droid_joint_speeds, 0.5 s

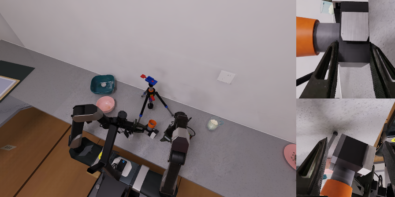R joints 11 102 -82 67 26 105, 253 -205 174, -13 43 -89, -99 4 16, 59. L joints -52 110 -39 -55 -17 79, 246 -66 167, 27 -92 -30, -42 16 -89, 32. Camera -161 -277 1152, 54 24 -81, 41 -91 0

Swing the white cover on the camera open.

[-0.01, 0.00, -0.01, 0.01, 0.00, -2.11, 0.34, 0.01, 0.03, -0.02, 0.22, -0.07, -0.60, 1.00]
